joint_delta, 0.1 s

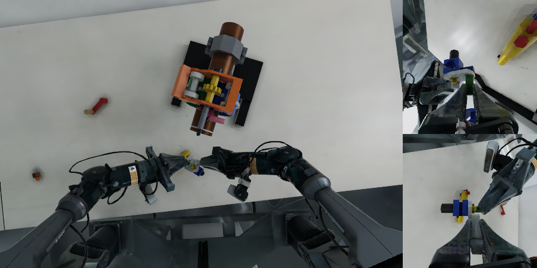R joints 22 106 -37 -87 -55 -28, 225 -20 108, -1 87 -49, 48 44 76, 12. L joints -18 103 -30 80 -52 105, 231 51 93, 12 -85 -52, 60 48 -64, 11. Camera 296 -17 696, 2 1 -100, -5 -100 -1

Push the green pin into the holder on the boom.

R500501500504494498488 L487511506482500519495
